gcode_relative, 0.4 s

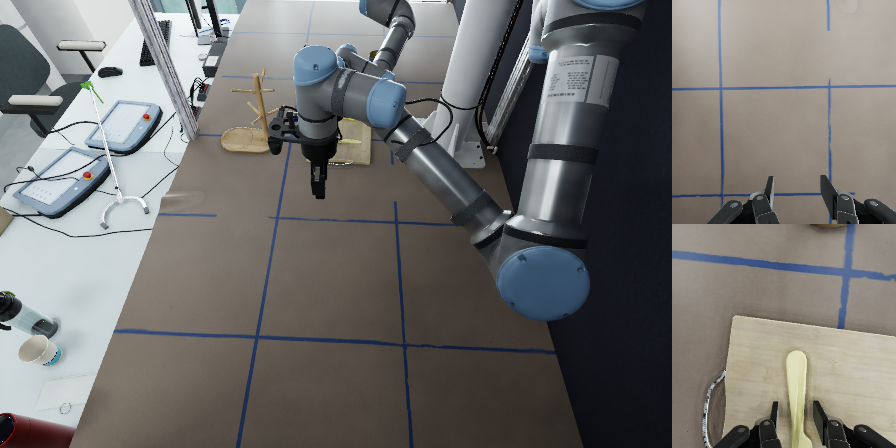R 428 43 33, 0 0 -100, 10 -100 0, 42. L 436 547 344, 0 0 -100, -2 -100 0, 55. Camera 379 1117 999, 2 -58 -82, -100 -4 0

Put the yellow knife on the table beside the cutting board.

T1 G91 G1 X-0.2 Y-0.5 Z-0.7 A0.0 B0.0 C0.0 S1.8
T2 G91 G1 X0.0 Y0.0 Z0.0 A0.0 B0.0 C0.0 S55.8
